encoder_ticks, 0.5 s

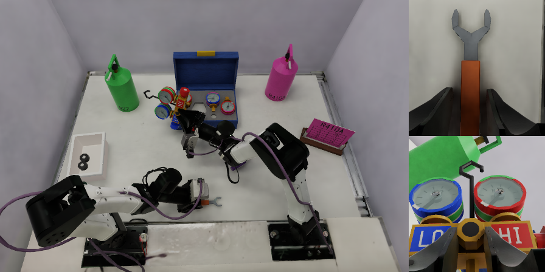R joints 40 123 57 77 -27 -63, 391 95 169, 37 91 17, 29 -29 91, 22. L joints -58 75 17 20 24 19, 113 26 21, 5 -83 -56, -100 -6 0, 27. Camera -173 20 939, 52 -1 -85, -2 -100 0
2507,3443,2701,2918,1742,1328,22,1393,2905,2239,2271,2323,2259,27

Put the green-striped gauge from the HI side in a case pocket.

2507,3443,2701,2918,1742,1328,0,1418,2714,2308,2023,2358,2291,27
